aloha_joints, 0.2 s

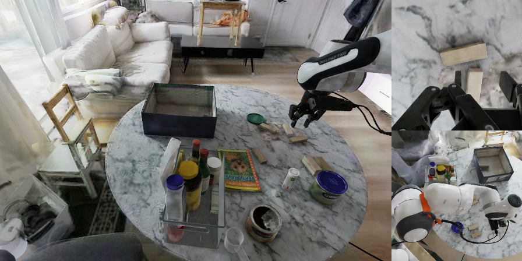R joints -9 43 -25 -90 24 131 -5, 623 -348 83, 4 -2 -100, 61 79 1, 53. Camera 369 454 597, 59 -51 -63, -63 -78 5
[-0.153, 0.745, -0.434, -1.563, 0.411, 2.291, -0.096, 0.60]

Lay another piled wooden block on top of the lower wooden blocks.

[-0.187, 0.849, -0.433, -1.385, 0.416, 2.206, -0.032, 0.60]
